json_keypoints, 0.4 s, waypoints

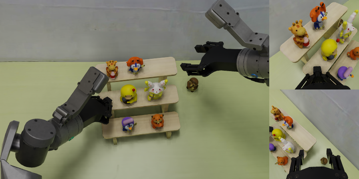R 557 -80 205, 48 60 -64, 77 -63 -1, 55. L 499 123 108, 61 -51 -61, -65 -76 -1, 0. Camera 121 75 905, 46 -2 -89, -4 -100 0
{"right": {"points": [499.0, -151.6, 281.8, 527.8, -56.5, 204.9, 585.5, -103.8, 204.2]}, "left": {"points": [425.9, 184.2, 180.9, 492.8, 115.5, 108.1, 505.7, 130.7, 108.4]}}

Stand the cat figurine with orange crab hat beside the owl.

{"right": {"points": [528.0, -101.3, 295.0, 517.6, -2.4, 218.2, 589.2, -23.2, 217.9]}, "left": {"points": [423.7, 185.3, 177.3, 489.8, 117.2, 103.1, 502.7, 132.5, 103.3]}}
